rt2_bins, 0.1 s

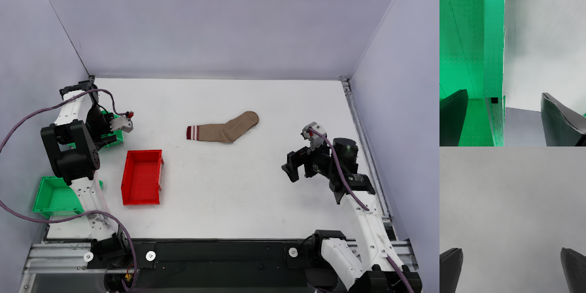R 262 -242 149, 71 48 -52, 54 -84 -3, 86. L 390 450 56, -1 1 -100, -96 -28 1, 62. Camera -177 12 946, 52 -1 -85, -1 -100 1

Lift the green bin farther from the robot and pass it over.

0 128 128 128 128 128 128 0 128 128 128 129 128 129 72
